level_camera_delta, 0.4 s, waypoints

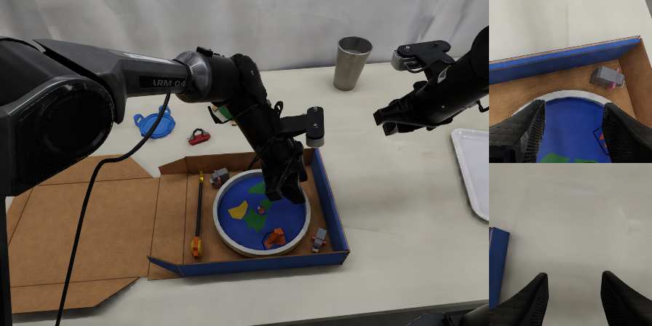R 271 383 392, -9 91 40, 98 0 21, 41. L 87 444 305, 49 85 -21, -20 -13 -97, 45. Camera 548, -1 78 63, 100 2 0

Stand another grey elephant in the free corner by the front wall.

R500500500500500500501 L435458643511443494499
